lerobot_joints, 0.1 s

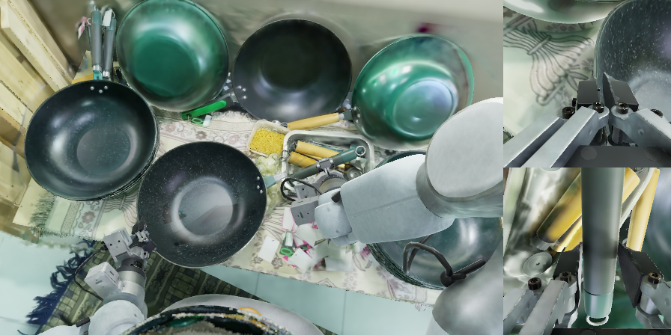R joints -115 -88 45 117 67 -29 26, 521 -125 109, 67 3 -74, 63 50 59, 29. L joints 105 -37 -10 -137 -55 -22 -60, 303 305 79, 80 26 -54, 47 -84 29, 6. Camera 131 -7 939, 39 7 -92, 19 -98 0
{"right_j1.pos": -114.7, "right_j2.pos": -88.3, "right_j3.pos": 45.0, "right_j4.pos": 117.3, "right_j5.pos": 66.5, "right_j6.pos": -28.9, "right_j7.pos": 26.4, "right_grip.pos": 31, "left_j1.pos": 105.2, "left_j2.pos": -37.3, "left_j3.pos": -10.1, "left_j4.pos": -136.9, "left_j5.pos": -55.2, "left_j6.pos": -21.8, "left_j7.pos": -59.6, "left_grip.pos": 6}

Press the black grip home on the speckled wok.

{"right_j1.pos": -110.8, "right_j2.pos": -91.6, "right_j3.pos": 51.7, "right_j4.pos": 102.8, "right_j5.pos": 61.7, "right_j6.pos": -26.4, "right_j7.pos": -14.3, "right_grip.pos": 11, "left_j1.pos": 105.2, "left_j2.pos": -37.3, "left_j3.pos": -10.1, "left_j4.pos": -136.9, "left_j5.pos": -55.2, "left_j6.pos": -21.8, "left_j7.pos": -59.6, "left_grip.pos": 0}
